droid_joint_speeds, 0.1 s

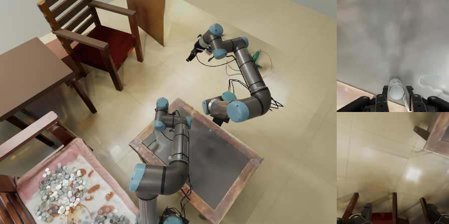R joints 46 -126 111 -96 -70 -42, 380 -533 428, 48 1 -88, -3 100 -1, 88. L joints 22 -64 88 -114 -90 -75, 360 -80 139, 1 0 -100, -12 99 0, 32. Camera 51 436 1373, 23 -44 -87, -89 -46 0

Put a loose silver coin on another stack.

[0.00, 0.00, 0.00, 0.00, 0.00, 0.00, 0.00, 0.02, -0.08, -0.03, 0.10, 0.00, 0.02, 0.56]
